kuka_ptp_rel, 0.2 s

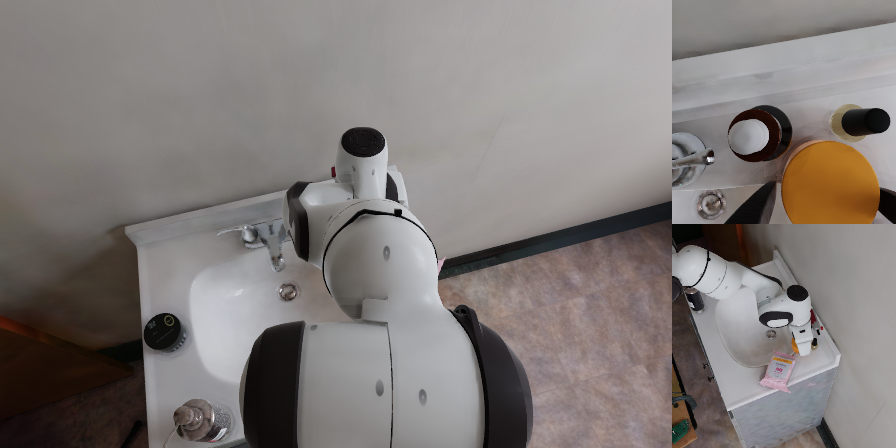R joints -23 26 4 -114 -2 145 40, 593 -198 30, 6 0 -100, -22 -98 -1, 83. Camera 179 -40 894, 45 -12 -89, -30 -95 -2

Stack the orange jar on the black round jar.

PTP_REL {A1 0.06, A2 0.01, A3 -0.04, A4 0.04, A5 -0.06, A6 -0.06, A7 0.09}
GRIP(85.0)
